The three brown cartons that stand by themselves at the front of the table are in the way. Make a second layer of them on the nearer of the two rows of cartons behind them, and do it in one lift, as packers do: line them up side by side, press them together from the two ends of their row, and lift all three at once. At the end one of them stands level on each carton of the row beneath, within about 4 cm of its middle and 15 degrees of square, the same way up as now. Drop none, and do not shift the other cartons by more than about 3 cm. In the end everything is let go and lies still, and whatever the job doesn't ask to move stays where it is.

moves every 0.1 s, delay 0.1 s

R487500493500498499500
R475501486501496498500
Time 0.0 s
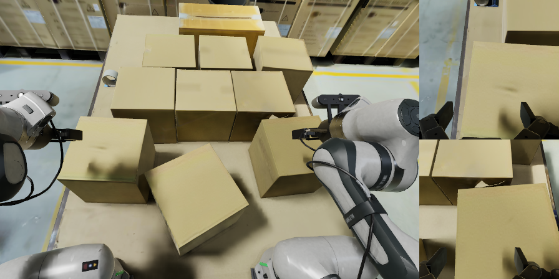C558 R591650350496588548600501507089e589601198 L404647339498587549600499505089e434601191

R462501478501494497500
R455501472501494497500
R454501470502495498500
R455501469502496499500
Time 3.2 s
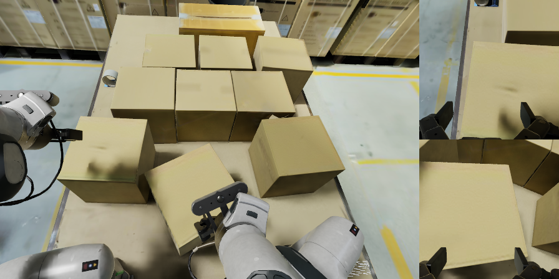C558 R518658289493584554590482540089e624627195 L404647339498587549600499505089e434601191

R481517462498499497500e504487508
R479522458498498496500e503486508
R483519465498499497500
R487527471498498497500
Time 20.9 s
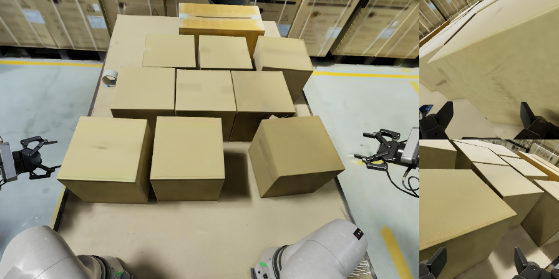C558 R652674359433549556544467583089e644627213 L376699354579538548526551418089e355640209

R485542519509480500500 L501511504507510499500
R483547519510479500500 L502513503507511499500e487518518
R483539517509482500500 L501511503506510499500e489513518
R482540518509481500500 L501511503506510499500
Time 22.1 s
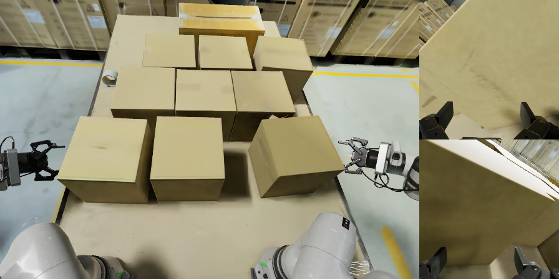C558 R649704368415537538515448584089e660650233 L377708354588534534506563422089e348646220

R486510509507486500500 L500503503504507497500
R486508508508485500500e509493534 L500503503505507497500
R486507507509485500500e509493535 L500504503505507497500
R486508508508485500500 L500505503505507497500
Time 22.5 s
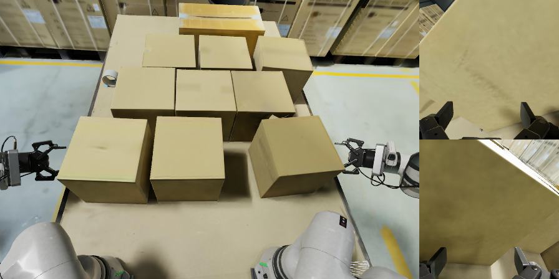C558 R649708369412534533509443582089e661652239 L378709353589533531502565424089e347647222

R486508508508484500500 L500506503505508497500
R487505507506486500500 L500505503504507498500
R488501507505489500500 L499504503503505498500
R488499507504492500500 L499503503502504498500
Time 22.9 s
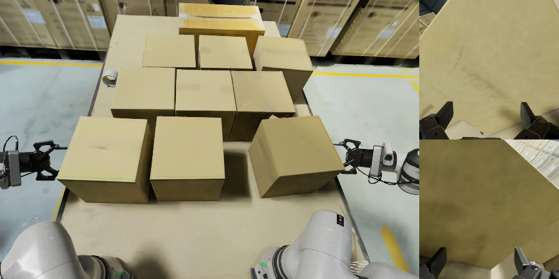C558 R648711370410533528503440580089e663652244 L378710354591531528499567426089e346648224

R488497505504493500500 L499502502502503498500
R487496504503493500500 L499502501502502498500
R487496504503493500500 L499502501502502498500
R486496504503494500500 L499502501501502499500
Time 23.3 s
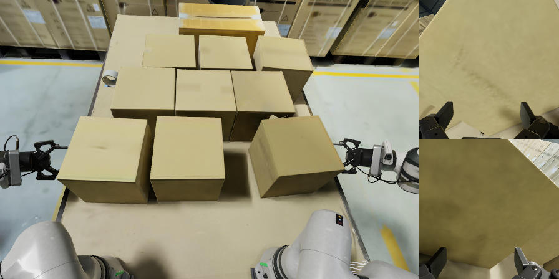C558 R649711370410533527502439580089e663653245 L378710354591531527499568426089e346649225

R486496504503494500500 L499502501
R486496504503494500500 L499501501
R486496504503494500500 L499501501
R486496504502494500500 L499501501
R486496504502494500500 L499501501
R488498504502494500500 L499501501
R489498504502495500500 L499501501
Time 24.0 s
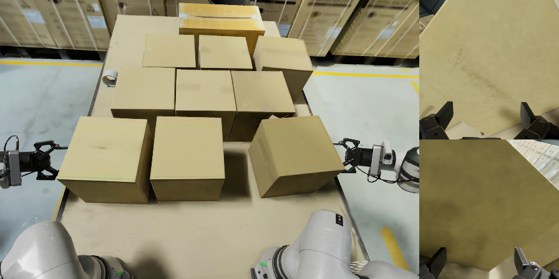C558 R648710370409532527501439579089e663653246 L378710354591531527499568426089e346649225

R491498503501495500500 L499501502
R492498503501496500500 L500501502
R492499503501496499500
R492499503501496499500
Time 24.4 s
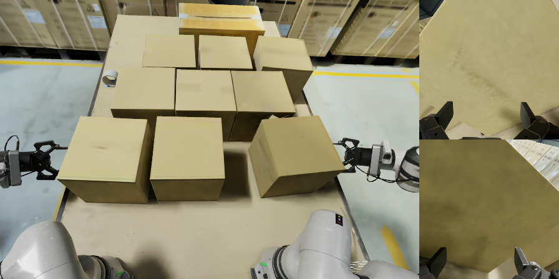C558 R647710370409532526501438579089e663653246 L378711354592530526498568427089e346651226

R492499503501496499500
R492499503501496499500
R492499503501496499500
R493499502501496499500
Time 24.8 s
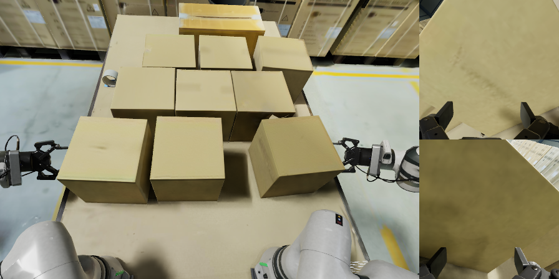C558 R647710371409532526500438578089e663653247 L378711354592530526498568427089e346651226

R495500501500497499500
hold
R501500497
R502500496
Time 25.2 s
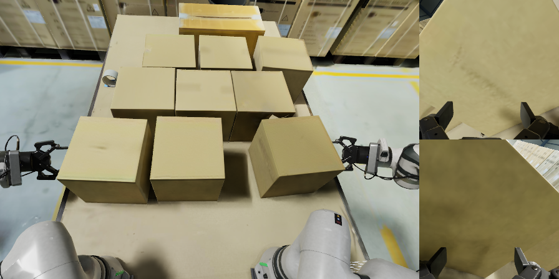C558 R645710372408532524499437578089e663653248 L378711354592530526498568427089e346651226

R502500496
R502500496
R501500497
R501500497
R501500498
hold
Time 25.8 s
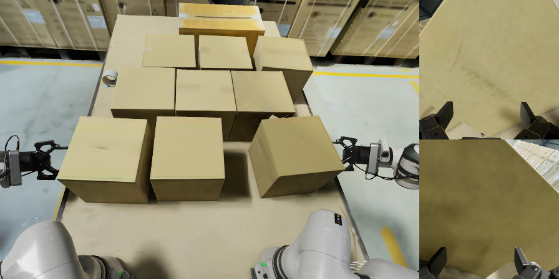C558 R646710371408532524498437578089e663652248 L378711354592530526498568427089e346651226

hold
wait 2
R492506498501497500500 L507505499
R485511498503494500500 L514510499
R476515497505492501500 L525515498
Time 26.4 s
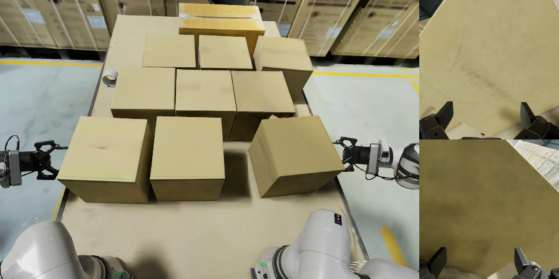C558 R644710370408532522496437577089e664652249 L379711354592530525498568427089e346651226

R469518497506492501500 L533519499500498499500
R468514497506493501500 L535516502501497499500
R468509497505494501500 L534511503501496499500
R469505496504498500500 L533505504502496499500
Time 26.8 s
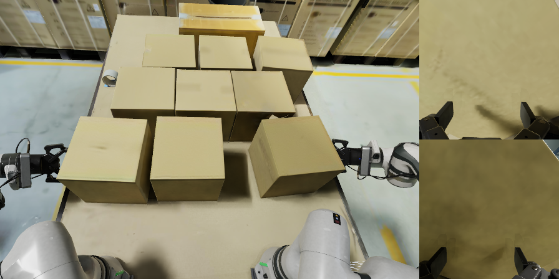C558 R636714369406530515491434574089e664652250 L387716353592530523496568426089e346652226

R469503494503501500500 L532502504502495500500
R465502492503504499500 L535501504501495500500
R459502488502505499500 L540500503501495499500
R450501484502506499500 L547500501500495499500
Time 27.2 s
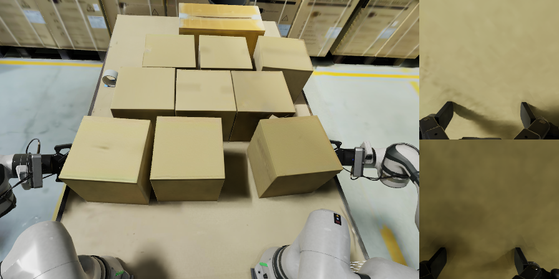C558 R630715368406530516491432573089e663653247 L395716354592531525497569428089e346652225

R443500482501506500500 L553500501499495499500
R453499485500505499500 L542499500499495498500
R454499486499504499500 L542499500498495498500
R455498488499505499500 L542499499498496498500
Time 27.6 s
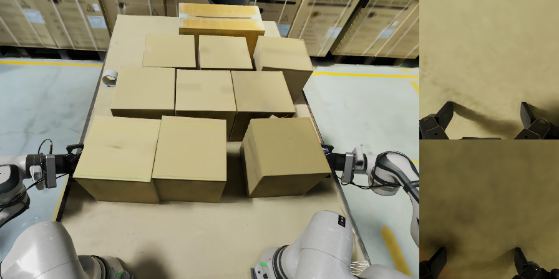C558 R618716364406528520495431572089e661653238 L405717355591531527498570428089e346652224

R456498490499505498500 L543499499498496498500
R457497490499504498500 L545499499498496498500
R458495491499502499500 L544498498498498497500
R461494493 L542497497498499497500
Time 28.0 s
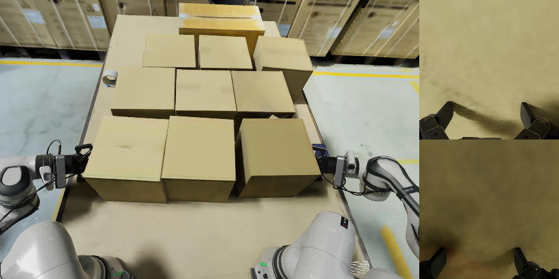C558 R610716361407528523497431573089e660652234 L412717355591531528498570428089e346653224

R470494496500500499500 L535497497498499497500
R473493497500499499500 L532497498498500497500
R476493497 L530497498498500497500e498498507
R474492497500498500500 L532497498498500497500e497498508
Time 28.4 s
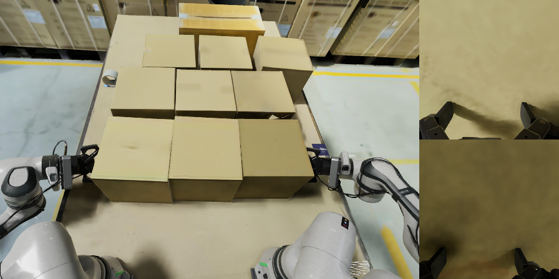C558 R605716360407528521496432573089e659652232 L418716354592530527498570429089e346653224

R473492498 L533497498498501497500
R471491498 L535497498498501496500
R469491498501498501500 L537496497498502496500
R466491498500497501500 L540496497498502495500
